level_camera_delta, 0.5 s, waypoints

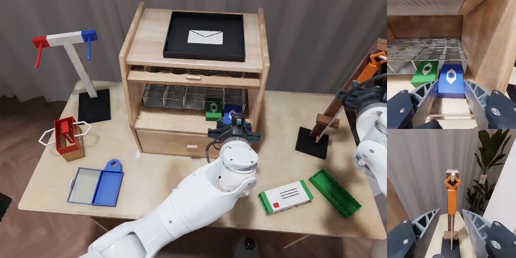R 435 450 437, 36 30 88, 93 0 -38, 46. L 121 627 454, 9 44 89, 99 0 -11, 50. Camera 821, 0 83 56, 100 0 0

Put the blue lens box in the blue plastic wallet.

R500500500500500500501 L495471452499513500489
